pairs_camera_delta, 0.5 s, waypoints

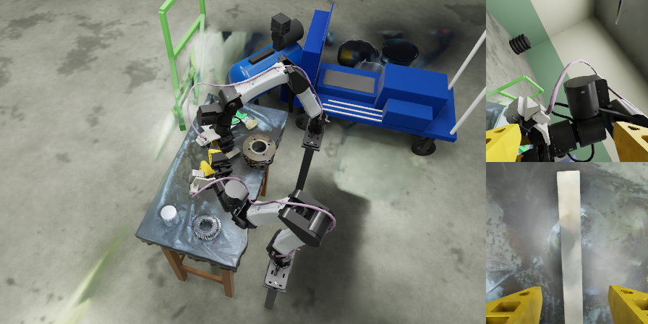R -95 -55 1345, -19 68 70, -62 -64 45, 47. L -117 -12 1132, -45 -82 35, 43 -54 -72, 65. Camera 1187, 0 -57 -82

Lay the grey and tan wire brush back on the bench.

R: position x=+0 y=-6 z=-11 rotation rx=-0.8 ry=-1.7 rz=+0.4 grip=+1 | L: position x=+0 y=+0 z=+0 rotation rx=-0.2 ry=-0.1 rz=+0.0 grip=+1
